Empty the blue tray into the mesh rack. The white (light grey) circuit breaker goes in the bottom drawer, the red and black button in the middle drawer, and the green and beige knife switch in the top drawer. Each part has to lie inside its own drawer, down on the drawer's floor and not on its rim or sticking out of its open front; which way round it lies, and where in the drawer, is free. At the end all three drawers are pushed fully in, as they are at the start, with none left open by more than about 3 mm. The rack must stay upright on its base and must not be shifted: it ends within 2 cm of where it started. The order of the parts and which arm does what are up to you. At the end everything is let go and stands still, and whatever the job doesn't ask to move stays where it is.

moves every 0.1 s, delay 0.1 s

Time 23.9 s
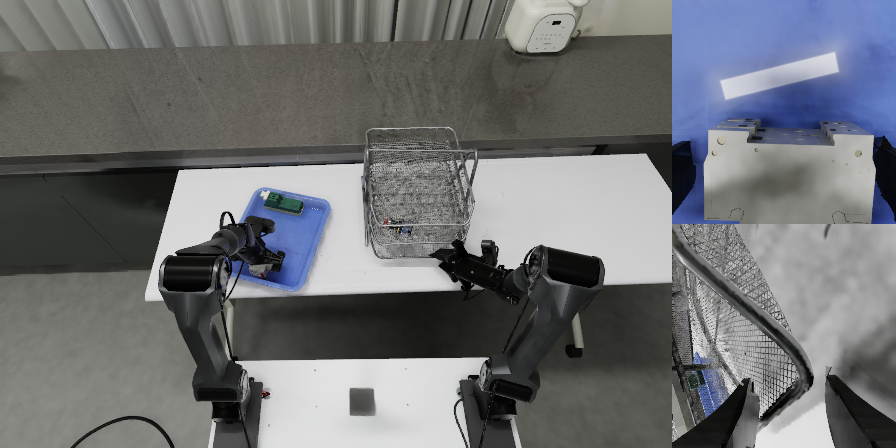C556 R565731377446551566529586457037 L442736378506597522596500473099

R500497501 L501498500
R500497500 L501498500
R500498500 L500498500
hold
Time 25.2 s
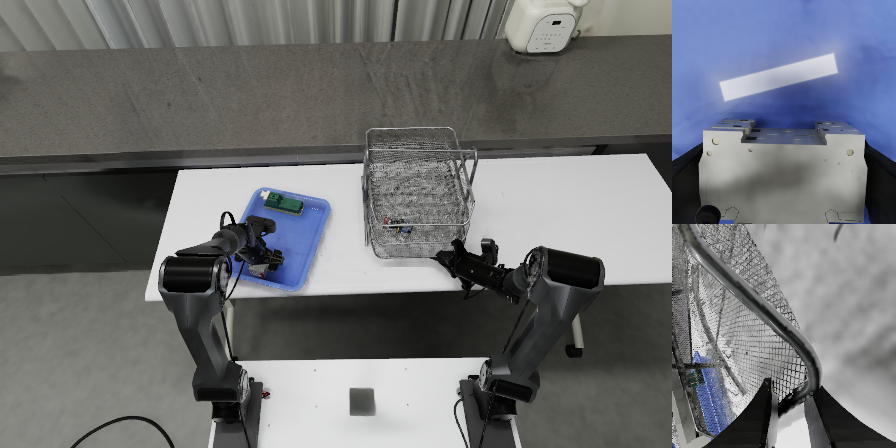C556 R565730378446551567530586459014 L443736378506597522596500473075

R500500500500500500487 L500500500500500500460
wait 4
R500500491 L500485500
R500501483 L501470500
R500501476 L501457501
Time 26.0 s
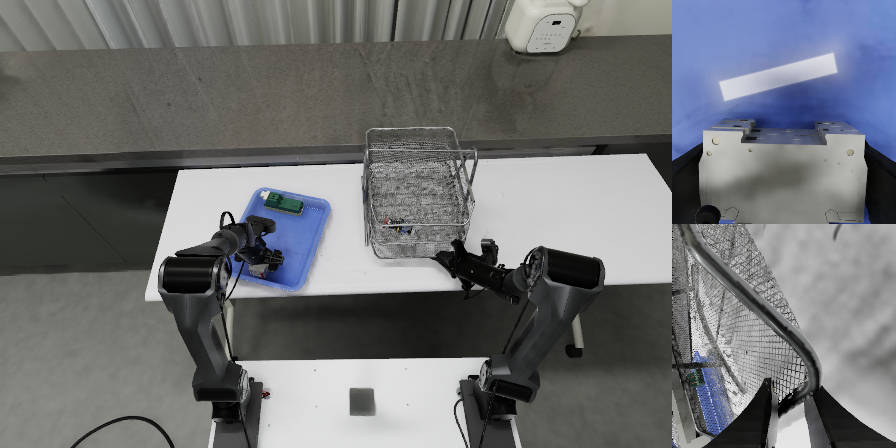C556 R565730377446551567530586459014 L443735377507597521596499473075

R499501481 L500465504
R499501481 L511470502501502501490
R499501479 L522473499501504501490
R499501476 L529472497501505501490
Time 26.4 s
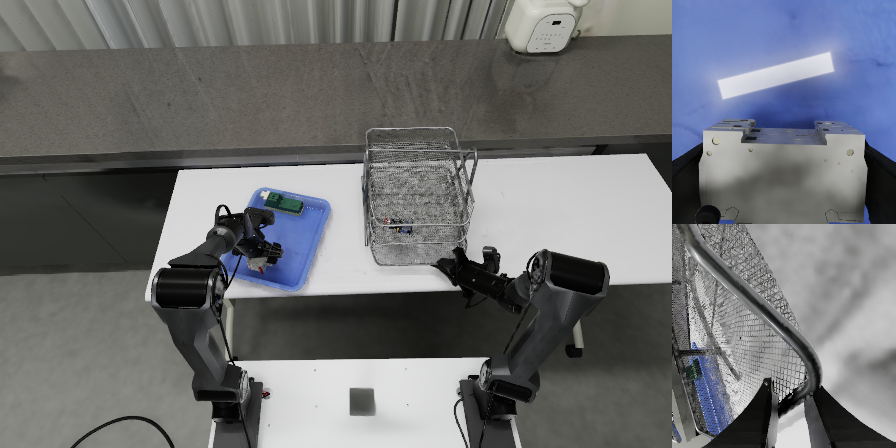C556 R564730371446551567530586459014 L445725377507598521596499472075

R499501477 L535476497501505501490
R499501478 L538481497501506501490
R499501479 L541485496501506501490
R500501485 L527489499501504501490
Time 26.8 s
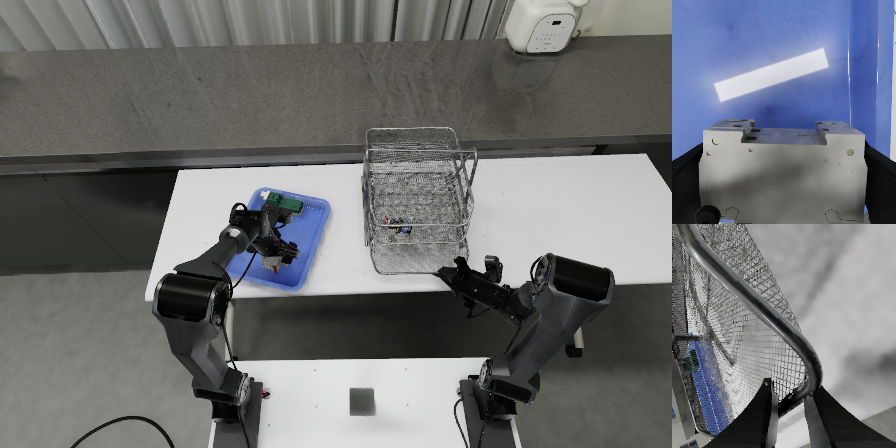C556 R564730365446551567530586459014 L457719374508598520594499466075

R500501486 L528489500502504501490
R500501485 L532488499502505501490
R499501482 L539487498502506501490
R499501487 L528488499502504501490
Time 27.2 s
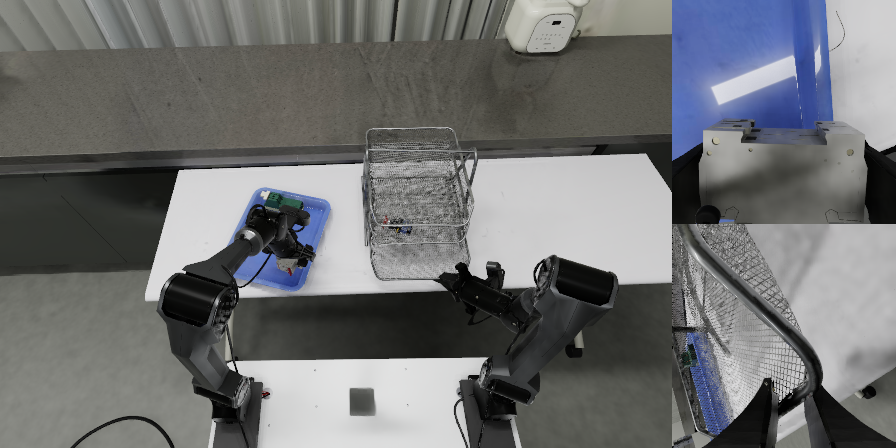C556 R564730361446551567530586459014 L466718371509598519592499461075

R499501487 L528489499502504501490
R499501487 L532489499502505501490
R499501484 L539488498502506501490
R499501488 L529491500502504501490
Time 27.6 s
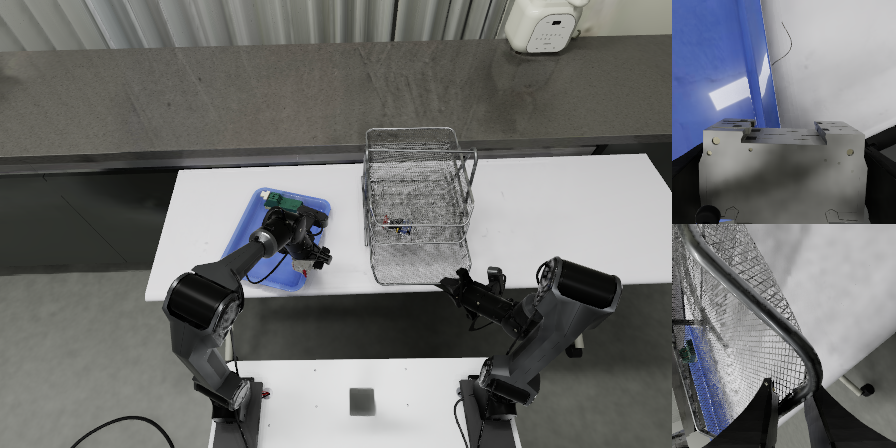C556 R564730357446551567530586459014 L478715369511598519589499455075

R499501488 L529492499501504501490
R499501488 L533492499501505501490
R499501486 L539491498501506501490
R498501489 L529492499501504501490
